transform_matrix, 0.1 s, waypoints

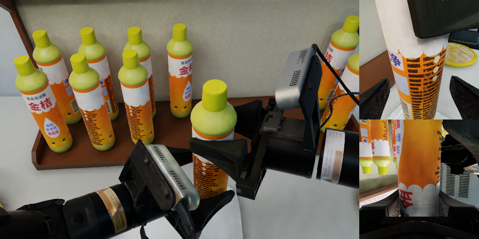R 270 -1 265, 43 89 -18, -90 44 1, 45. L 261 -5 181, 48 -85 -22, -87 -50 0, 77. Camera 22 32 550, 69 0 -72, -1 -100 -1
right matrix: -0.093 -0.900 0.427 0.270 -0.159 0.437 0.885 -0.001 -0.983 0.014 -0.184 0.265; gripper: 0.045
left matrix: 0.113 -0.868 0.484 0.261 -0.193 -0.497 -0.846 -0.005 0.975 0.002 -0.224 0.181; gripper: 0.077

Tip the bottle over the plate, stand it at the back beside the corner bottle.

right matrix: 0.023 -0.901 0.433 0.269 -0.218 0.418 0.882 0.001 -0.976 -0.115 -0.187 0.266; gripper: 0.000
left matrix: 0.104 -0.871 0.481 0.242 -0.192 -0.492 -0.849 0.050 0.976 -0.004 -0.219 0.190; gripper: 0.078
